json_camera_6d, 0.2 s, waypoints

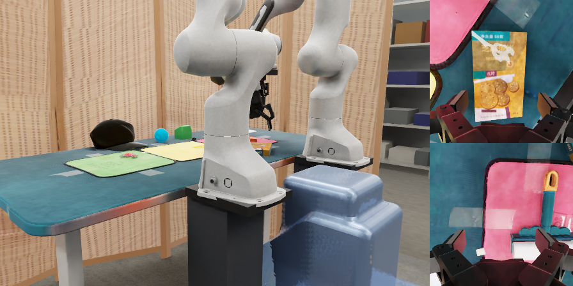R 195 -181 1664, -1 98 18, -70 12 -71, 85. L 167 -45 1397, 21 97 13, 95 -17 -26, 85. Camera 288, 0 -98 -18
{"right": {"position": [0.195, -0.181, 1.664], "rotation": [0.719, 0.126, -0.684, -0.695, 0.122, -0.708], "gripper": 0.085}, "left": {"position": [0.167, -0.045, 1.397], "rotation": [0.226, -0.175, 0.958, 0.951, -0.174, -0.256], "gripper": 0.085}}

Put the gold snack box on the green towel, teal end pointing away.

{"right": {"position": [0.195, -0.181, 1.663], "rotation": [0.713, 0.129, -0.689, -0.701, 0.124, -0.702], "gripper": 0.085}, "left": {"position": [0.170, -0.040, 1.405], "rotation": [0.211, -0.181, 0.960, 0.955, -0.171, -0.243], "gripper": 0.085}}
